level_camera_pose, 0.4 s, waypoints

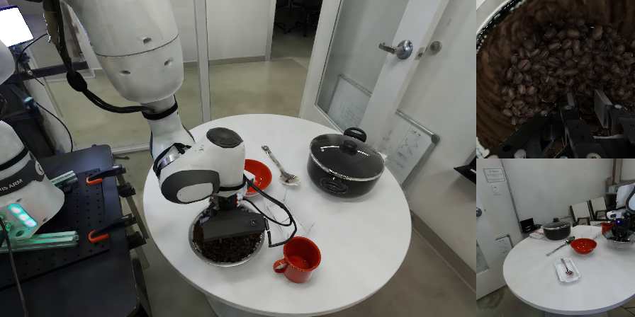R -19 625 408, 1 100 0, -98 1 -18, 25. Camera 658, 2 64 77, 100 -3 0
R495656352501600500402501482025

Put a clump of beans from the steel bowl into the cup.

R497637351500600500402500480000
